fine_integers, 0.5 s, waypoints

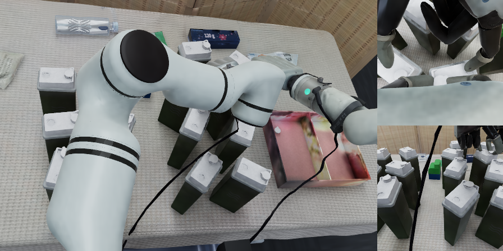R 446 -169 206, -10 53 -84, 98 19 0, 17, tips -12 99 115, -29 114 143, -31 81 89, -41 86 70, -56 84 59. L 433 -146 221, -13 -68 -72, 93 17 -33, 93, tips -11 71 140, -1 152 148, 13 80 96, 28 85 79, 41 88 64. Camera -5 199 853, 47 -28 -83, -14 -96 25
44633,-16940,20635,-16947,-20496,-5011,1651,-1158,9934,11452,-2896,11363,14253,-3063,8094,8949,-4080,8627,6989,-5577,8408,5886,43316,-14584,22065,15638,21372,-9692,9333,-1119,7143,13995,-147,15180,14846,1345,7975,9620,2756,8535,7892,4141,8751,6355

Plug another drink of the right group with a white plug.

44639,-16991,21144,-17002,-20451,-4927,3631,-1303,9662,11952,-2920,11993,14494,-3062,8094,8948,-4079,8627,6989,-5573,8411,5878,43094,-14393,21746,15645,21482,-9710,9400,-1118,7143,13995,-164,15249,14831,1345,7975,9620,2756,8535,7891,4137,8754,6345
